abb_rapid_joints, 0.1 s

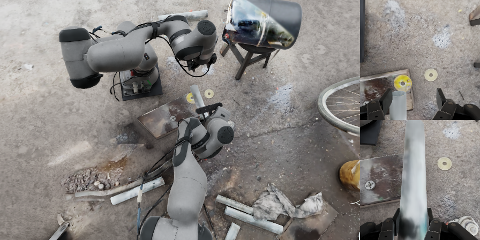R joints 85 25 -21 -112 44 151 -64, 269 146 207, -5 42 -91, 100 10 -1, 43. L joints 24 -57 -44 -162 -39 111 -86, 288 389 282, 2 0 -100, 99 10 2, 71. Camera 88 -129 1465, 4 23 -97, 98 -18 0
T_ROB_R: MoveAbsJ [85.2,25.2,-20.6,-111.6,43.9,150.5,-64.1], vmax, fine, tool0;
T_ROB_R: g_MoveTo 43.4;
T_ROB_L: MoveAbsJ [24.0,-56.5,-44.0,-162.1,-38.8,110.6,-85.6], vmax, fine, tool0;
T_ROB_L: g_MoveTo 70.9;

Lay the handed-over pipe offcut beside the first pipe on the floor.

T_ROB_R: MoveAbsJ [85.9,28.4,-22.3,-106.7,42.2,150.1,-57.0], vmax, fine, tool0;
T_ROB_R: g_MoveTo 3.6;
T_ROB_L: MoveAbsJ [22.3,-53.3,-50.3,-156.3,-41.1,109.9,-90.5], vmax, fine, tool0;
T_ROB_L: g_MoveTo 71.2;
